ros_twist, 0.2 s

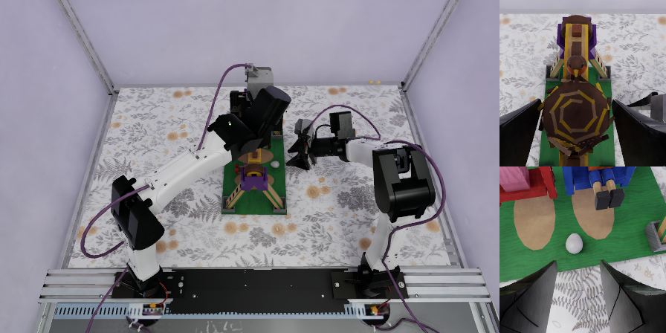R 384 -104 70, 16 92 -37, 99 -17 0, 45. L 389 5 280, 91 0 -42, 0 -100 -1, 77. Camera -169 11 944, 51 1 -86, 1 -100 -1

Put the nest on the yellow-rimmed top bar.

right_twist: {linear: {x: 0.000, y: 0.000, z: 0.000}, angular: {x: 0.00, y: 0.00, z: 0.00}}
right_gripper: {position: 0.045}
left_twist: {linear: {x: 0.001, y: 0.001, z: 0.002}, angular: {x: 0.00, y: 0.00, z: 0.00}}
left_gripper: {position: 0.037}
